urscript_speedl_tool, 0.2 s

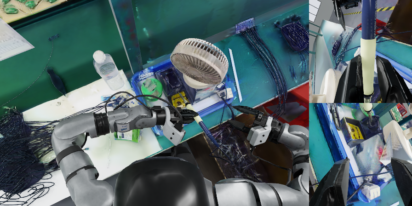R 255 589 109, -81 38 44, 8 -68 73, 49. L 124 575 101, 95 30 6, -22 79 -57, 17. Camera 720, 0 97 25, 100 0 0

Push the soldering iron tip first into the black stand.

speedl(in_tool([0.000, 0.000, 0.000, 0.00, 0.00, 0.00]), a=5) # right
rq_move(96) # right
speedl(in_tool([-0.075, -0.007, -0.013, 0.00, 0.00, 0.00]), a=5) # left
rq_move(246) # left
